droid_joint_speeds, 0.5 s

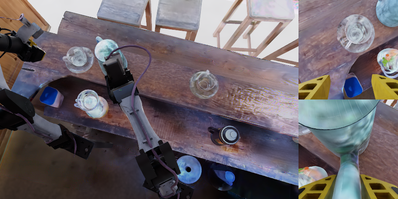R joints 49 112 90 -31 2 6, 340 143 293, 43 43 -79, 68 -73 -4, 26. L joints 48 102 101 -81 24 63, 288 455 363, 39 -19 -90, -30 -95 6, 51. Camera 117 -99 1121, 21 9 -97, 40 -91 0

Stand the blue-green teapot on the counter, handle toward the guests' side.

[0.31, 0.22, 0.36, -0.44, 0.66, 0.87, 1.00, 0.00, 0.00, 0.00, 0.00, 0.00, 0.00, 0.46]
